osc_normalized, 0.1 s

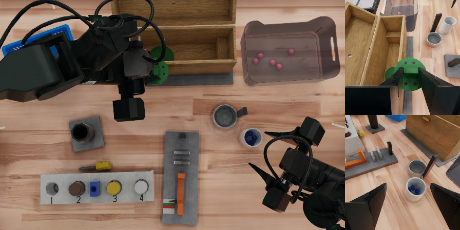R 9 -181 87, 40 69 -60, 88 -47 4, 66. L 164 41 145, 13 -67 -73, -99 -9 -10, 22. Camera 2 1 858, 11 0 -99, 0 -100 0

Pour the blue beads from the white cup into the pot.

[-0.014, -0.002, -0.006, 0.007, -0.004, -0.045, -0.64, 0.000, 0.000, 0.000, 0.000, 0.000, 0.000, 1.00]
